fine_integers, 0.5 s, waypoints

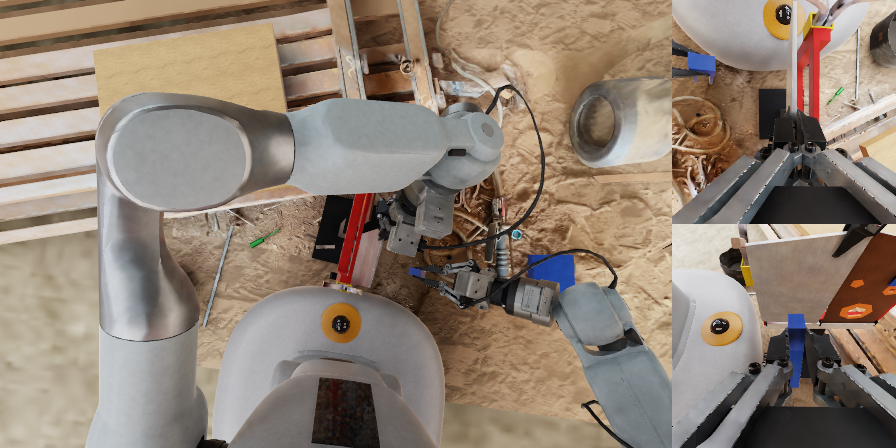R 249 -127 436, 9 82 -57, 99 -11 0, 14. L 304 -46 461, -37 20 -91, 12 98 16, 4. Camera 258 37 1233, 8 1 -100, 13 -99 0
24937,-12682,43593,-17401,-15586,-9087,1392,30443,-4561,46121,-1247,-27385,-2596,393

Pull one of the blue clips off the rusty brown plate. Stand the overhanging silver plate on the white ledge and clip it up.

24870,-12652,43571,-17416,-15580,-9079,0,30744,-4303,45420,-1173,-27373,-2619,0
